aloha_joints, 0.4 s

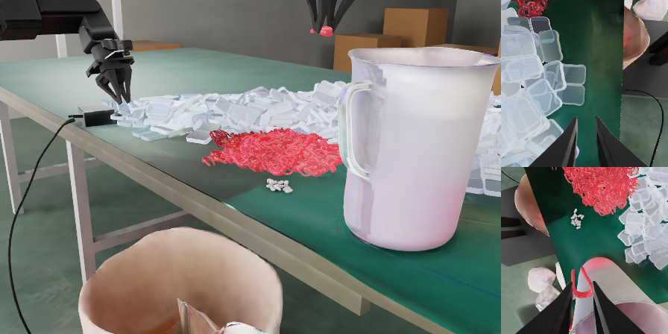R joints -102 50 105 -102 -92 24 70, 418 -193 287, 6 18 -98, 96 -27 1, 21. L joints 28 -57 -22 71 14 -88 -12, 366 390 87, 6 -55 -83, -100 -10 0, 20. Camera -161 -726 337, 60 73 -33, 77 -63 1
[0.485, -0.987, -0.390, 1.232, 0.252, -1.543, -0.202, 0.20, -1.779, 0.870, 1.841, -1.778, -1.610, 0.411, 1.230, 0.21]

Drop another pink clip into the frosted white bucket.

[0.485, -0.987, -0.390, 1.232, 0.252, -1.543, -0.202, 0.19, -1.811, 0.980, 1.863, -1.639, -1.620, 0.609, 1.214, 0.15]
